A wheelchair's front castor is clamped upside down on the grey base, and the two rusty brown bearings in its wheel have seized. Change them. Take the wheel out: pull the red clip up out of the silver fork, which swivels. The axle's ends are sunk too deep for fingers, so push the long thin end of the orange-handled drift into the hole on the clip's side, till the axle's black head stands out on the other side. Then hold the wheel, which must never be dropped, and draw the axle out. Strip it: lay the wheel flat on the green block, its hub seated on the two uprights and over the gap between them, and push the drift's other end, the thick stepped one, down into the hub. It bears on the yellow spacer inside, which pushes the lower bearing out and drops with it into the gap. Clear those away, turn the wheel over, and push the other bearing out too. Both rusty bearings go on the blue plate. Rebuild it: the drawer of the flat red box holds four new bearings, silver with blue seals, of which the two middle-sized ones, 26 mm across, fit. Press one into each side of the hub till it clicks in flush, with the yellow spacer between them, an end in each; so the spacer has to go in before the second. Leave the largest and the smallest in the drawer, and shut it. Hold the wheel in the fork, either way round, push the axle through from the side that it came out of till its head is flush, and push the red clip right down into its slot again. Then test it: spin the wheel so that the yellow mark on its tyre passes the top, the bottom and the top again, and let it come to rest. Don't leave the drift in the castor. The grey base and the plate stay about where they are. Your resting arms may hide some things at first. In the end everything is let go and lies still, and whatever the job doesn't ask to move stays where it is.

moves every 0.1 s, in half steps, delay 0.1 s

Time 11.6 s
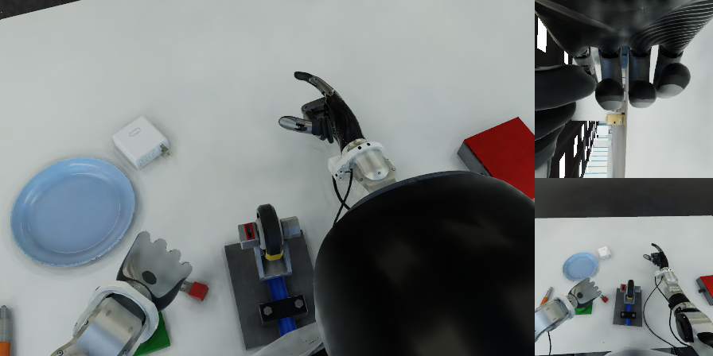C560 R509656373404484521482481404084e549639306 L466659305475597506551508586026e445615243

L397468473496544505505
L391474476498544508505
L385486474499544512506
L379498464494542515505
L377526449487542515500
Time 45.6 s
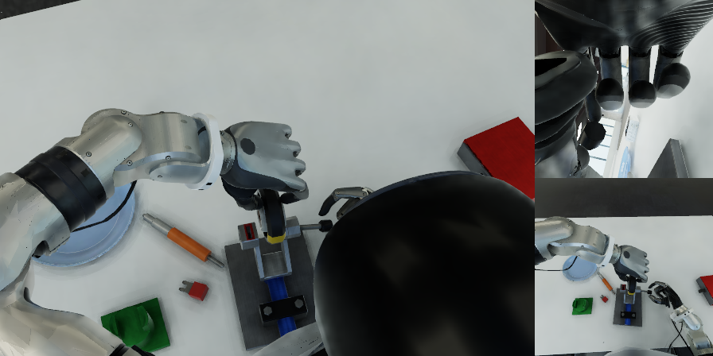C560 R520657326402495478522499402025e573646272 L502632322499600499597501524020e451588285

R539482525 L425474464460470541490
R533474536 L420484459455468543490
R524462546 L420496459455466543490
R519456549 L422500461455466543490
R513470535 L423516464456464546490
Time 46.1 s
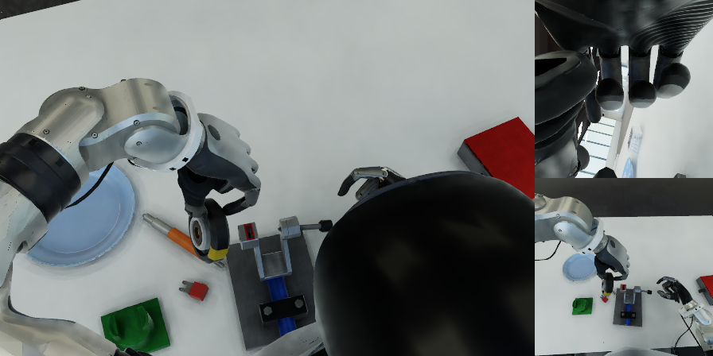C560 R526652332403495478522500402025e576645275 L486627315471591470583539539020e452581282

R508486517 L422526466456464546490
R505494505 L431540470455466548490
R505494505 L442548476457466548490
R505496505 L452562480457464548490e513532541
R505498505 L453568481457464548490e517544544
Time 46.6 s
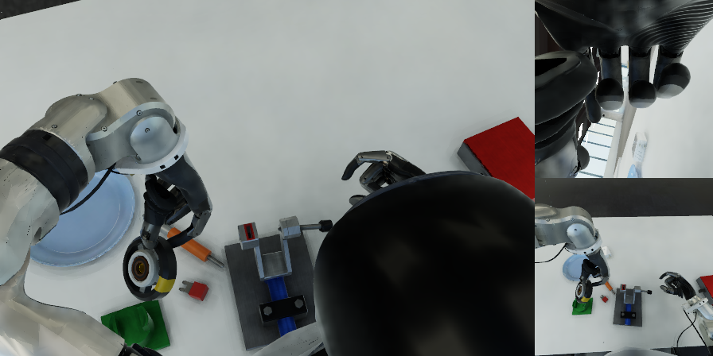C560 R527649335403495478522500402025e577644278 L472634309457563435554576537020e454582285

R503498503 L456576486459466549490
L457578490461466551490
L456580488460466553490
L455580489462466554490
L464548494477478539490
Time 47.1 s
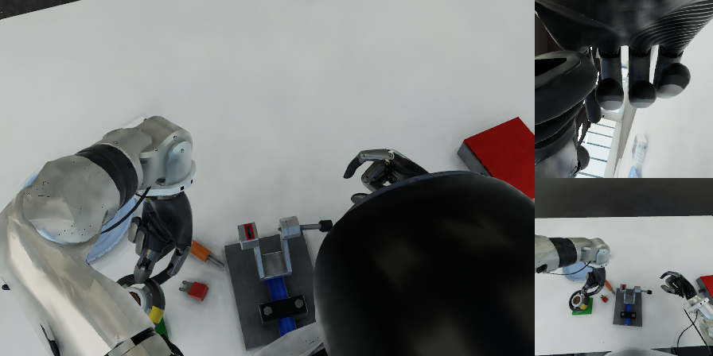C560 R528649336402494479521499402025e577644278 L466653305462522410517597517020e460595296

L473514499492488523490
L482494499497496512490
L488496497498500508490
L488498497498500508490
L488498497498502506490
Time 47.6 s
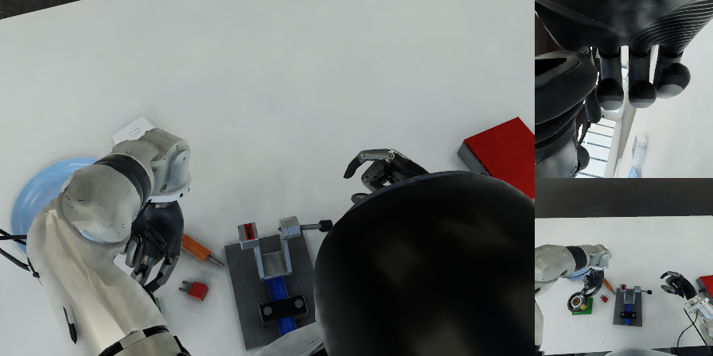C560 R528649336402494479521499402025e577644278 L463657305467513406506599511020e463602299

L490498497
L494498498
hold
hold
hold
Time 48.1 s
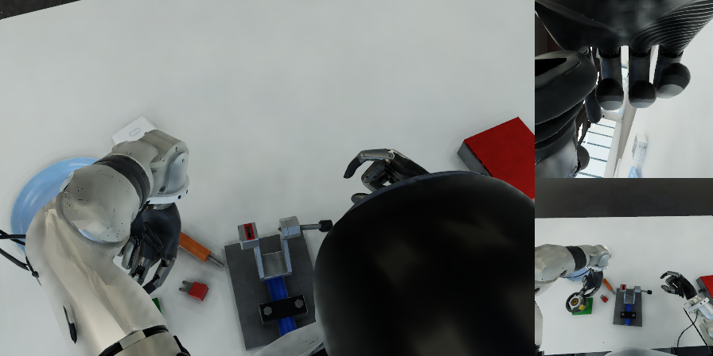C560 R528649336402494479521499402025e577644278 L462657305466511407504599511020e463602299

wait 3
L499508502
L497514503
L497516503
L499514502
L500516500
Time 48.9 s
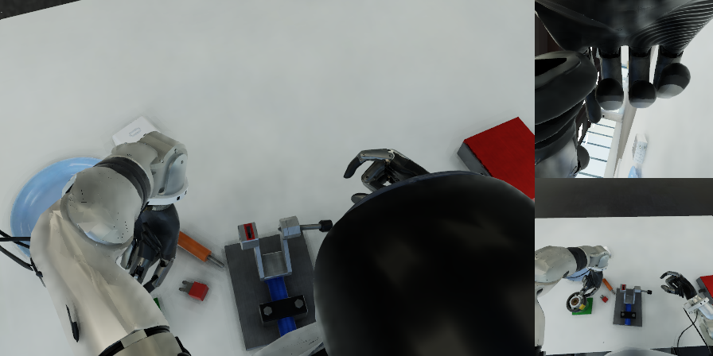C560 R528649336402494479521499402025e577644278 L461659305466512407503599511020e463604299

L500516500
L500516500
L500510500
L501506498
hold
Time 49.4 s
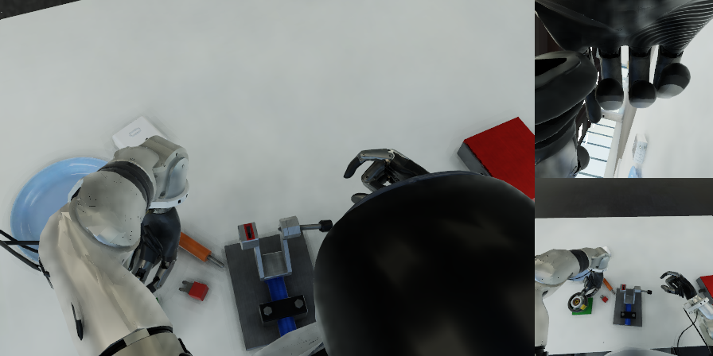C560 R528649336402494479521499402025e577644278 L461661306466512407504599512020e464606299

L501504498
hold
hold
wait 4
L500500500500500500509
hold
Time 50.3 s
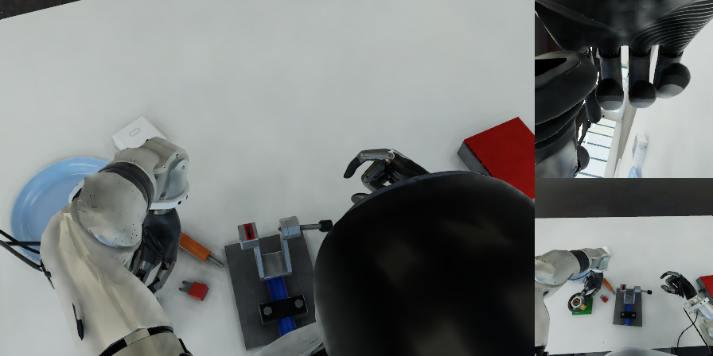C560 R528649336402494479521499402025e577644278 L461661305466512407504599511020e464606299

hold
hold
hold
L500500500500500500514
L500500500500500500514
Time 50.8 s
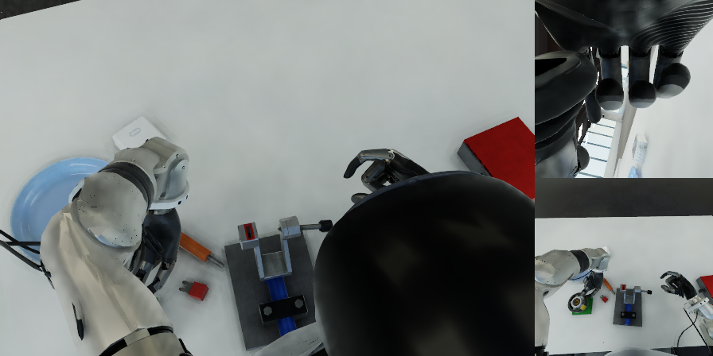C560 R528649336402494479521499402025e577644278 L461661305466512407504599511021e464606299

L500500500500500500506
hold
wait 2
L507498521
L513496541
L516488546526504491500
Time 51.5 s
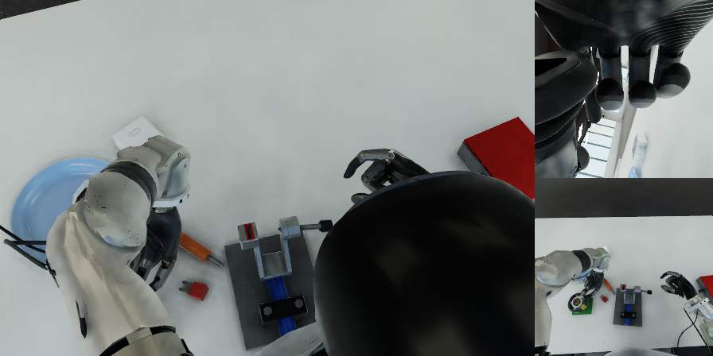C560 R528649336402494479521499402026e577644278 L462662307465510407503599510026e465606299

L510480538547506482500
L509482526556512476500
L523496521557518474500
L526504524559518475500
L530510527561518474500
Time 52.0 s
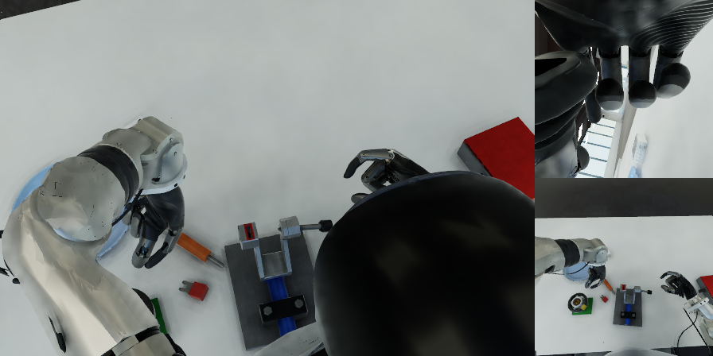C560 R528649336402494479521499402026e577644278 L464658315464547419518588543026e460596296

L531514530565518475505
L531514531567518475505
L532514534567520475500
L534514534568520473500
L532512534568520473505
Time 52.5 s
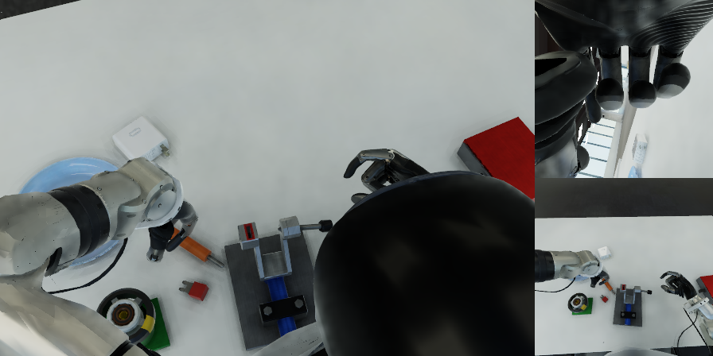C560 R528649336402494479521499402026e577644278 L468662320468583455538555575028e451593287

L533510536570520474505
L531508538569520476500
L531508536569518476500
L522500527548512484500
L512490518525506492500
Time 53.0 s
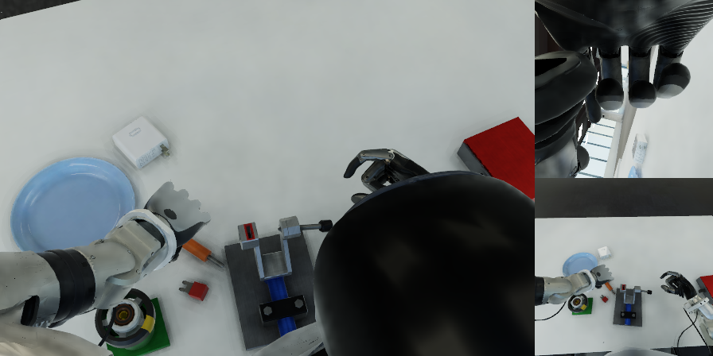C560 R528649336402494479521499402026e577644278 L473667326482598502553508584031e446599280

L507486510511504497500
L507492504
L507492504
L505494504
L505494504
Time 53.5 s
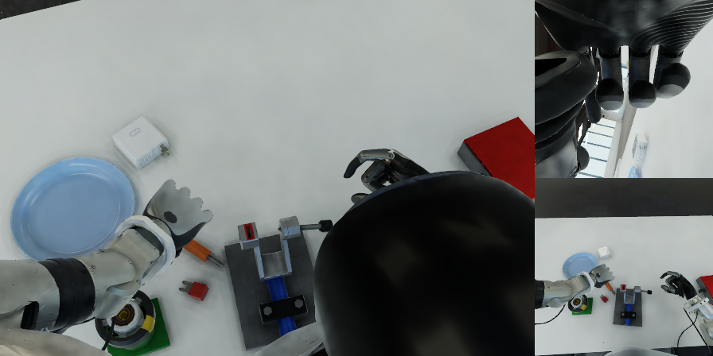C560 R528649336402494479521499402026e577644278 L474666327484598509555501583031e446600280

L503496503
hold
hold
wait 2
Le491520481
Le486542463
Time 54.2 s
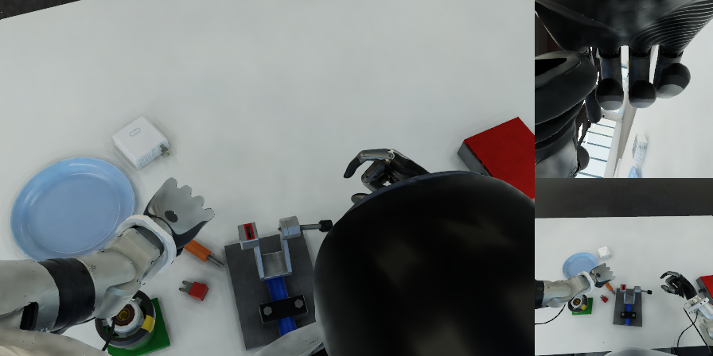C560 R528649336402494479521499402026e577644278 L474666327485598510555500583031e446601279

L502494507e486556453
L501484517506502502500e492560454
L493482517505500504500e499564452
L486484513504500507500e505570452
L483488508504498507500e514574452
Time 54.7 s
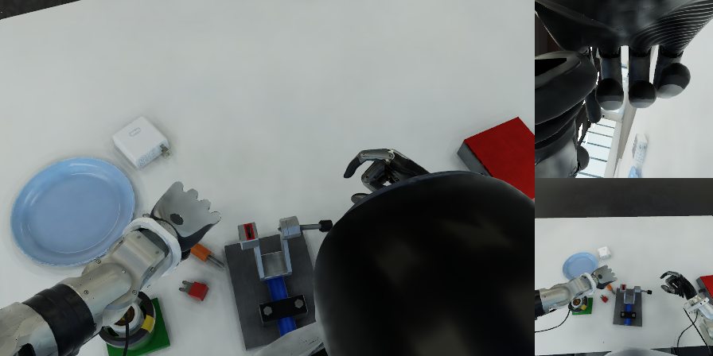C560 R528649336402494479521499402026e577644278 L477667327489599509556499583031e444613271

L477494502502496509500e522578452
L471500498500492508500e529580454
L469504493498492508500e539582459
L468508489496490505500e548582464
L472510488495490505500e558580471
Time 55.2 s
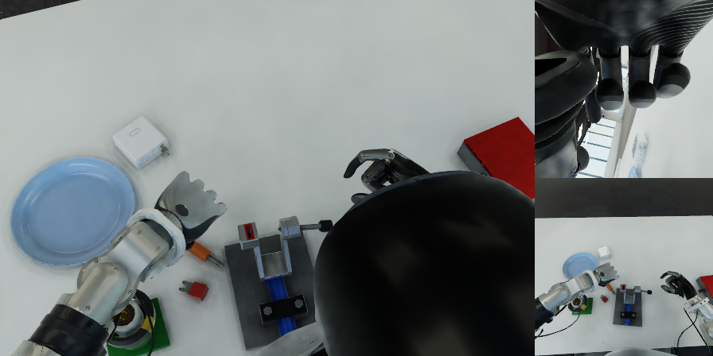C560 R528649336402494479521499402026e577644278 L478664329487598513559497581031e449627265

L475512487495490505500e566576481
L477514485495492503500e561562488
L482518483493494502500
L490516485494494500500
L499514487494496498500
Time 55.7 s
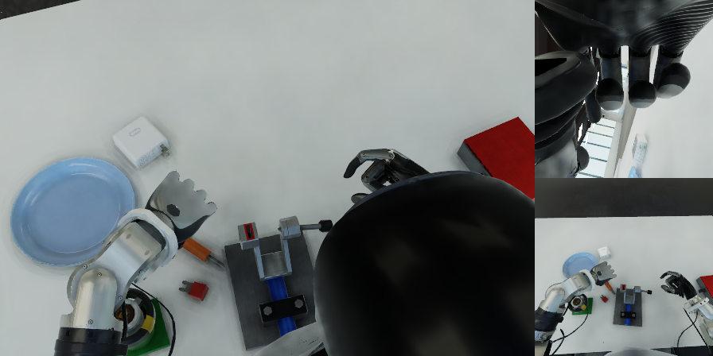C560 R528649336402494479521499402026e577644278 L475664329484598512557499582031e457638263

L504510493
L503504497
L501504496
L501504496
hold
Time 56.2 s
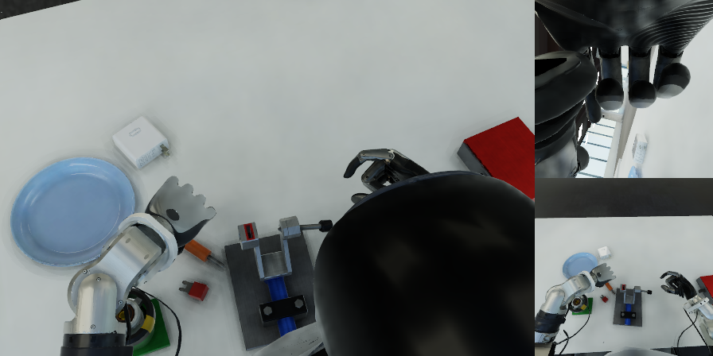C560 R528649336402494479521499402026e577644278 L474666328485598510556500583031e460640262

hold
hold
L502514501
L502526499499498498500
L502532499
L504522499
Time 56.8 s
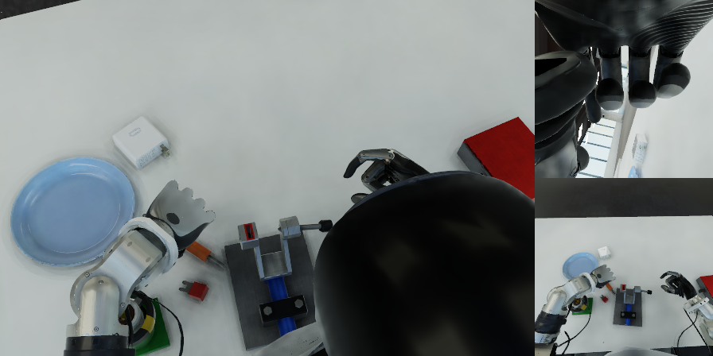C560 R528649336402494479521499402026e577644278 L474669327485598510555500584031e460640262

L502518501
L504516501
L504516501
L504516501
L502516501
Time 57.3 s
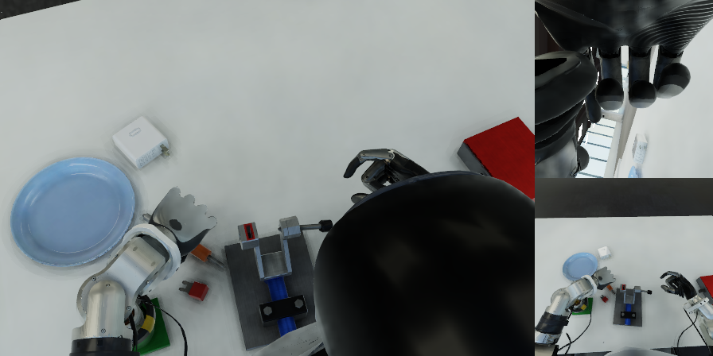C560 R528649336402494479521499402026e577644278 L475672327485598509555500584031e461641261

L502516501
L502512499501500498491
L504508499501500498491
L504504501
L504502501
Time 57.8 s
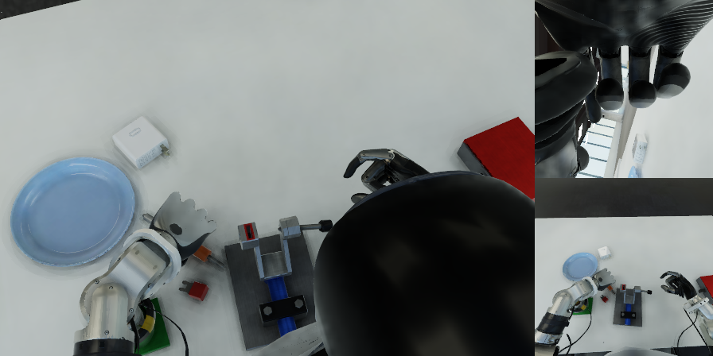C560 R528649336402494479521499402026e577644278 L474675327486599509554500584027e462641261

L504502501500502500476
L504500501500502500476
L502500501500500500487
L502500501500500500487
L502500501500500500487
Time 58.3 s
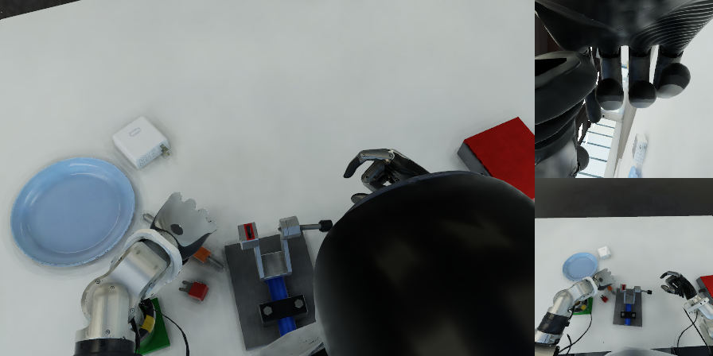C560 R528649336402494479521499402026e577644278 L475675327486599509555500584017e462641261

hold
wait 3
L500478500
L500456500
L501432498500494484490
L495424496502486471490
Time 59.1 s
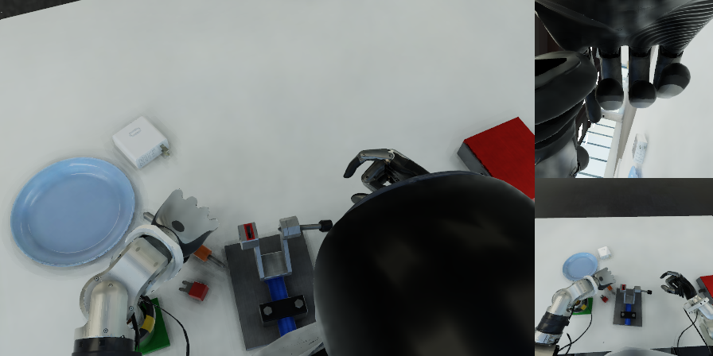C560 R528649336402494479521499402026e577644278 L475672327486599507554501584017e461641261

L492420492500478454490
L489418489499472444490
L487416486499468437490
L487414486497468437490
L485416486497468437490
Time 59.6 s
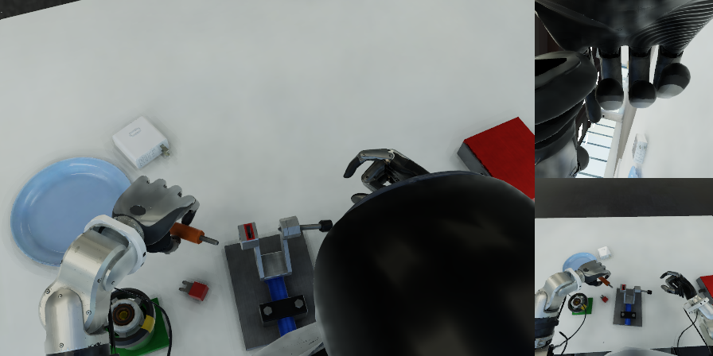C560 R528649336402494479521499402026e577644278 L474655324520598506536487592017e460641259

L488420484497468437490
L487430480497468437490
L485436479499468437490
L480442469497468437490
L475444462496468439490
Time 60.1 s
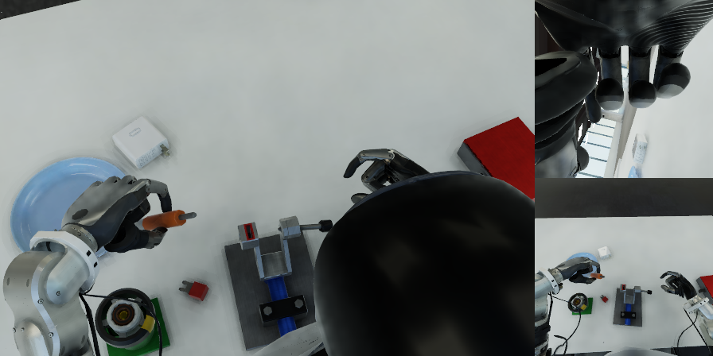C560 R528649336402494479521499402026e577644278 L471641320561578512504481598017e462642255

L470460450496468439490
L466474443498468439490
L462486437498468439490
L462488437498470441490
L461490433498470441490
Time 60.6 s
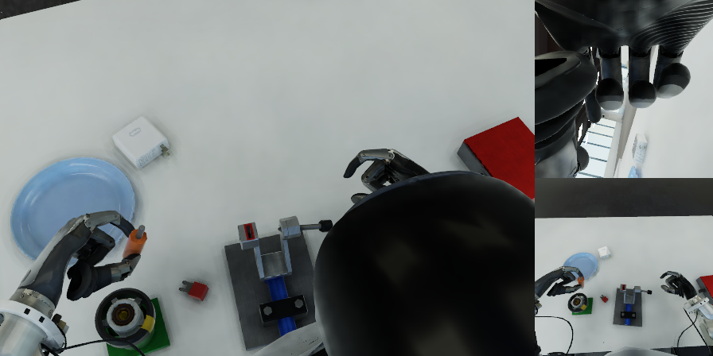C560 R528649336402494479521499402026e577644278 L464635309585544529473491596017e469645246

L459492430498470441490
L474492453499480460490
L487494480501492482490
L495496495
L497500495
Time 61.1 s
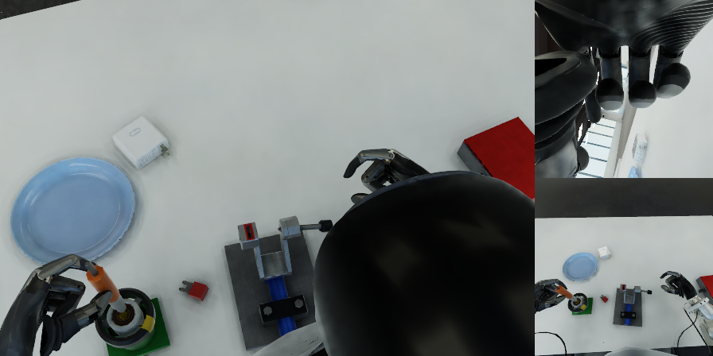C560 R528649336402494479521499402026e577644278 L459634299589517542457503590017e475645240

L499500496
hold
hold
hold
hold
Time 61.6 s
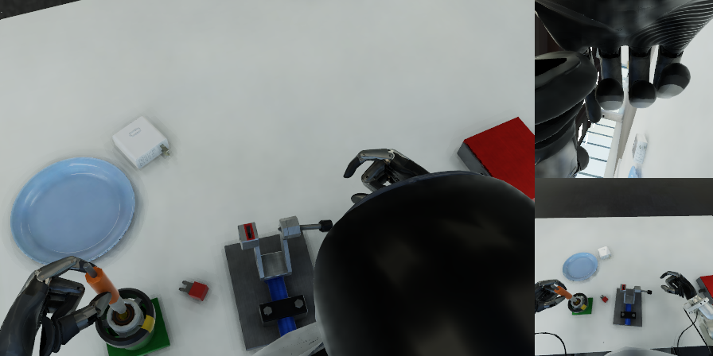C560 R528649336402494479521499402026e577644278 L459634299589516542457503590017e475645240

hold
L500506500499500504490
L500514500
L499518502
L501522502
L501522502
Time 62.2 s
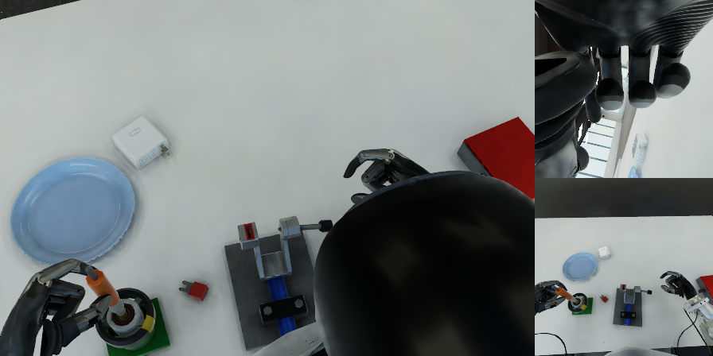C560 R528649336402494479521499402026e577644278 L458635298589518542457502590017e475645240

L502522501
L502522501
L502520501
L502516501
L502516501
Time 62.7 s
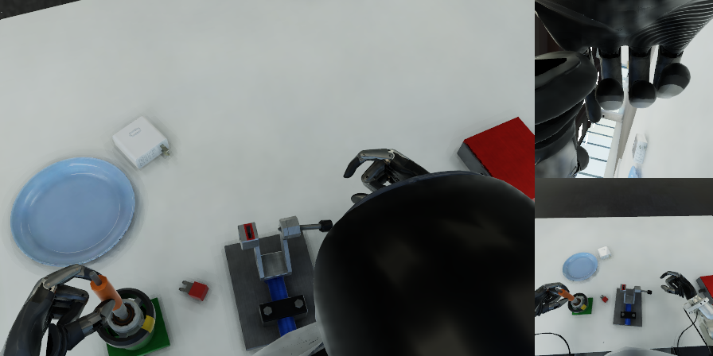C560 R528649336402494479521499402026e577644278 L458639298589518542457502590017e477646240

L502518501
L502516501
L504510501
L504506501
L504504501
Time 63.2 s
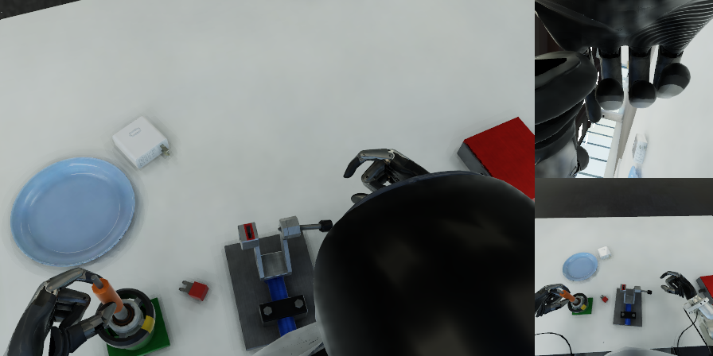C560 R528649336402494479521499402026e577644278 L458641298589518542457502590016e477646240

L504504501
L504502501
hold
hold
hold
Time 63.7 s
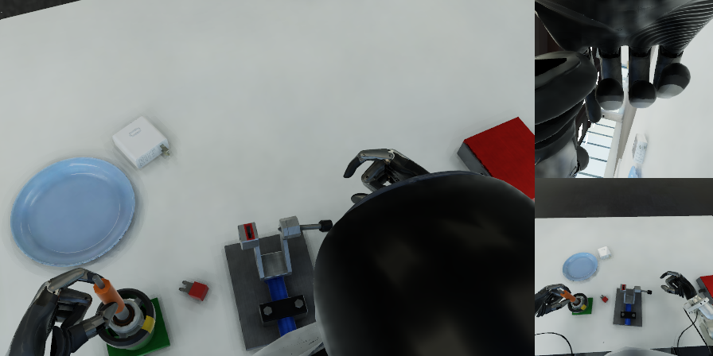C560 R528649336402494479521499402026e577644278 L458642298589518542457503590016e477646240

L500480500
L500460500
L506454510501504511490
L509456519503508518490
L523474544504518537490
L534490564504524553490
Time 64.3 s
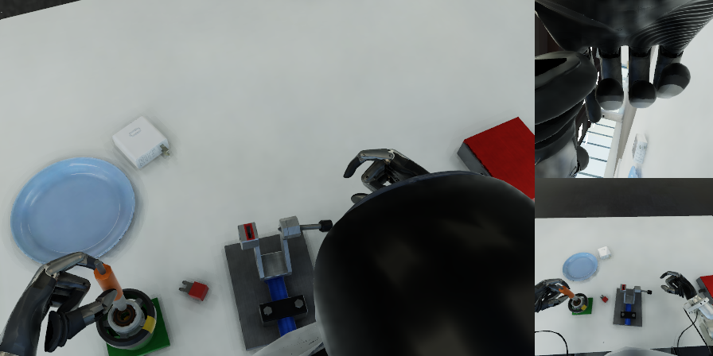C560 R528649336402494479521499402026e577644278 L460635301589525538461499592016e473645242

L538500571505530564490
L537502567504532566490
L535518562505532564490
L533534561505530564490
L526548549505530564490
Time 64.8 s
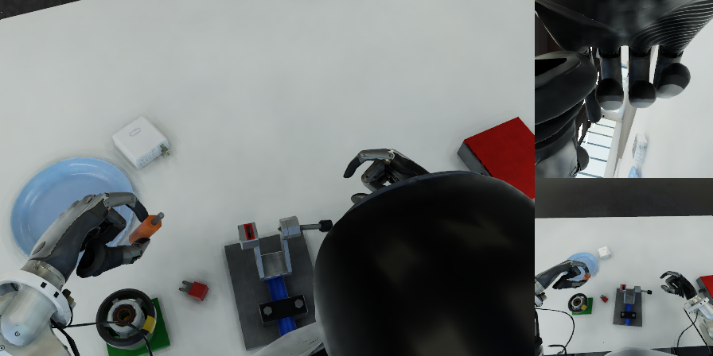C560 R528649336402494479521499402026e577644278 L469635315575563520489482598016e465643251

L517552536504530566490
L511558528504532566490
L509562526506532566490
L508570523506532566490
L507576521506532566490
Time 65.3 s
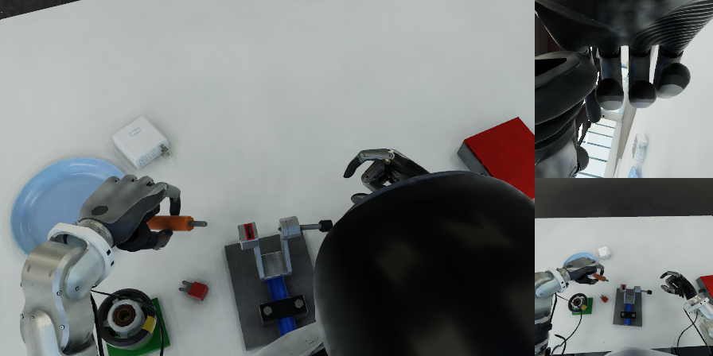C560 R528649336402494479521499402026e577644278 L473648322539592508522482596016e461641257

L507578521506534566490
L505578520506534566490
L503572519506530560490
L501566517506526552490
L501550513506514531490
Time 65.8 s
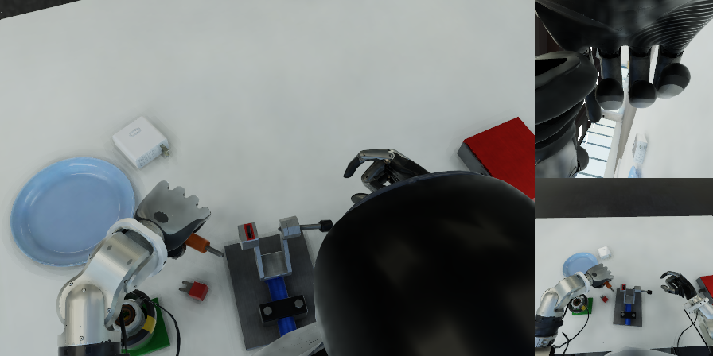C560 R528649336402494479521499402026e577644278 L475665325495600507551497586016e461641260

L497538510504506514490
L495526509
L496522507
L496518507
L496514507
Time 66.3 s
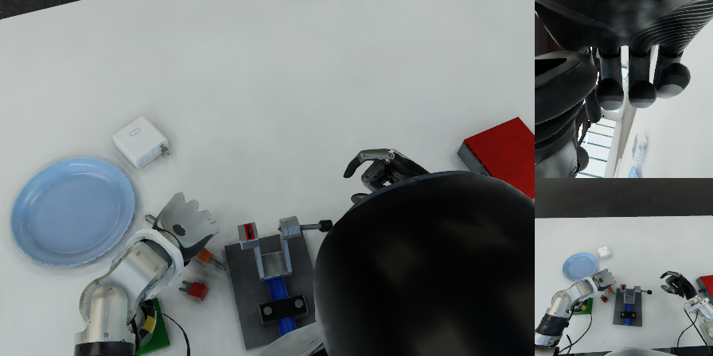C560 R528649336402494479521499402026e577644278 L476674326486599509556501583016e462642260

L495506509
L498498508
L496498505
L496498505
L496498505
L496498505
L497498503
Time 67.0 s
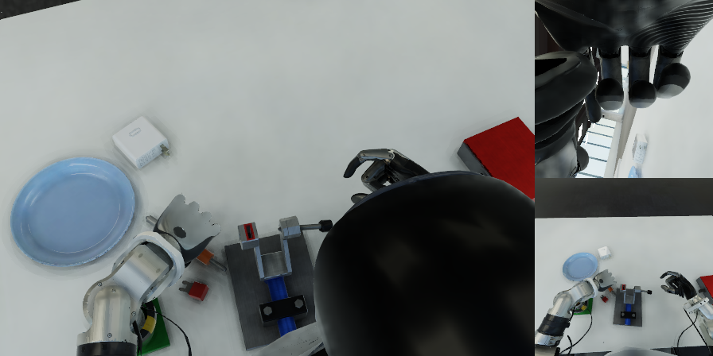C560 R528649336402494479521499402026e577644278 L476675326486599510556500583016e462642260

L497498503
L497498503
L498498501
hold
hold
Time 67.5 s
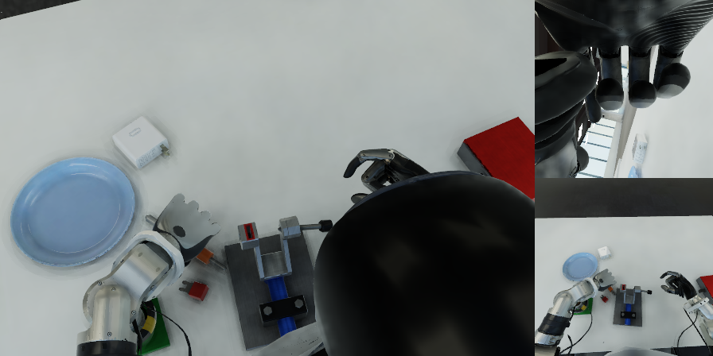C560 R528649336402494479521499402026e577644278 L475675327486599510556500583016e462642261

L499496502500500500514
L499496502
L502494501500500500510
L502494501
L502494501
L502496501
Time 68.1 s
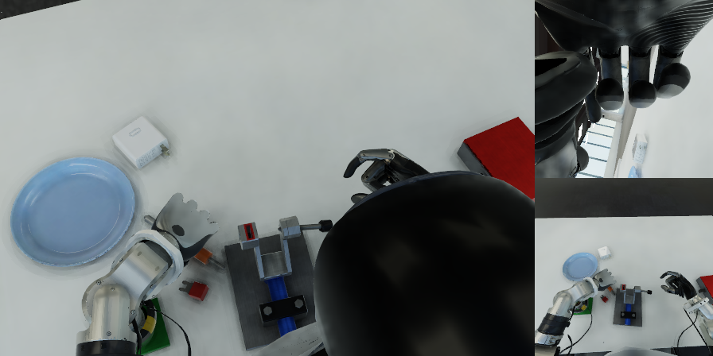C560 R528649336402494479521499402026e577644278 L475675327485598509555501583024e462642261

L502496501
hold
hold
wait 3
L500476500
L500454500
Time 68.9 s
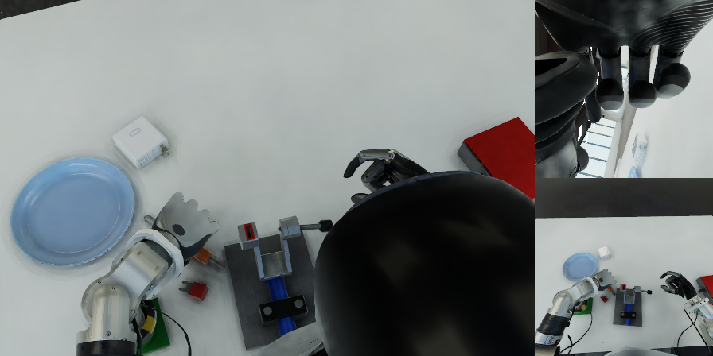C560 R528649336402494479521499402026e577644278 L475674327485599509555501583024e462642261

L495432495
L492422485
L481412470502502501500
L475404458
L470424450502502499517
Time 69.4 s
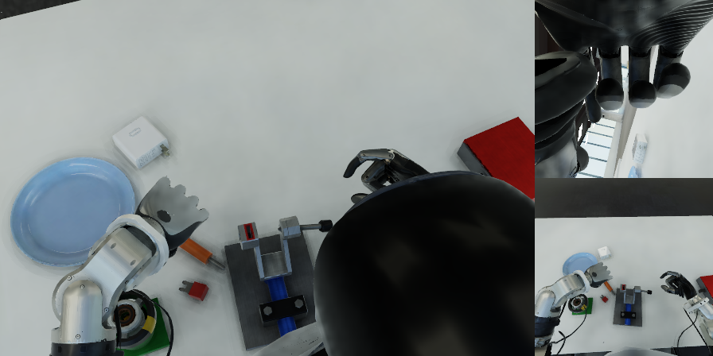C560 R528649336402494479521499402026e577644278 L472658323484598509555501583024e458639260

L473446449502502499517
L471472448502500499528
L468482450502500499523
L466492451502500499530
L465496455504500501523
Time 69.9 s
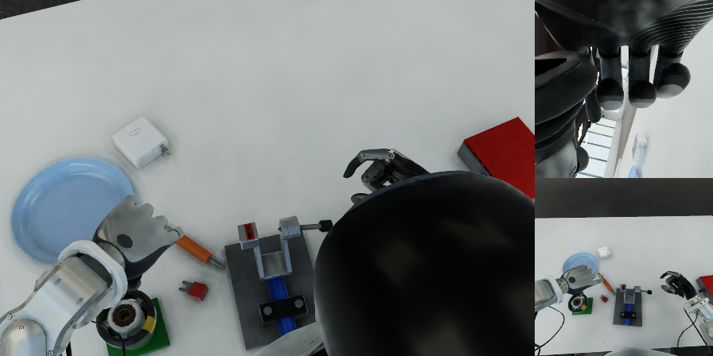C560 R528649336402494479521499402026e577644278 L466650311484598510556501583064e453633250

L468506460504500501513
L472510465504500501505
L473514472
L476514475
L479512479
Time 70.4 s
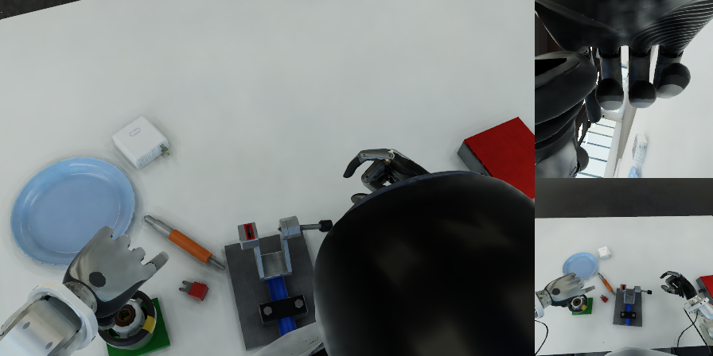C560 R528649336402494479521499402026e577644278 L460651303484598513557499582080e454632241

L482512483
L484512483
L486512484
L486512484
L486512484
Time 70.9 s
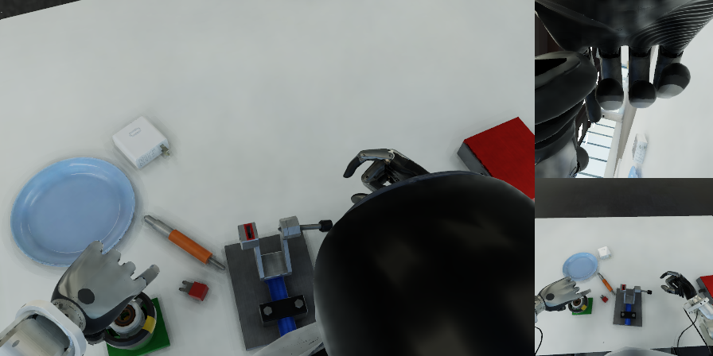C560 R528649336402494479521499402026e577644278 L458652300484598513558499582080e455632238

L489510487
L492508492
L495506495
L495506495
L495506495
L495506495
